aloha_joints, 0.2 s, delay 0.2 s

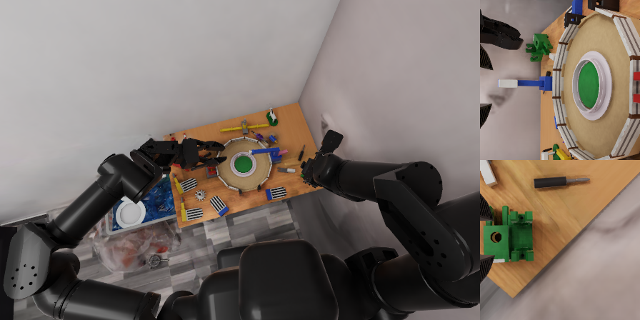R joints 12 -176 -11 -140 138 -2 -26, 336 -242 94, 16 -25 -95, -62 -78 10, 31. L joints -113 66 -109 -115 -104 -18 42, 430 81 189, 6 -86 -50, 100 7 0, 30. Camera 163 52 908, 31 -4 -95, -15 -99 -1
[-1.979, 1.156, -1.908, -1.999, -1.821, -0.321, 0.742, 0.32, 0.214, -3.076, -0.197, -2.447, 2.417, -0.043, -0.458, 0.33]

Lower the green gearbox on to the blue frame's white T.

[-1.979, 1.156, -1.908, -1.999, -1.821, -0.321, 0.742, 0.33, 0.200, -3.076, -0.183, -2.476, 2.438, -0.026, -0.446, 0.33]
